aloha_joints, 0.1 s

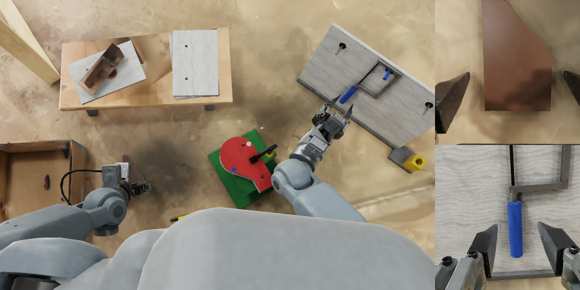R joints -61 70 -18 71 33 28 64, 477 -284 131, 82 -51 -26, -53 -85 -2, 42. L joints 74 -31 26 -99 -82 6 -38, 196 313 10, 30 4 -95, 12 -99 -1, 90. Camera 103 41 1190, 20 2 -98, 11 -99 0
[1.292, -0.547, 0.448, -1.732, -1.428, 0.104, -0.666, 0.89, -1.064, 1.225, -0.314, 1.241, 0.580, 0.492, 1.109, 0.42]

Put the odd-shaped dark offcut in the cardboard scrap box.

[1.290, -0.549, 0.449, -1.731, -1.427, 0.106, -0.665, 0.86, -1.064, 1.225, -0.314, 1.241, 0.580, 0.492, 1.109, 0.43]
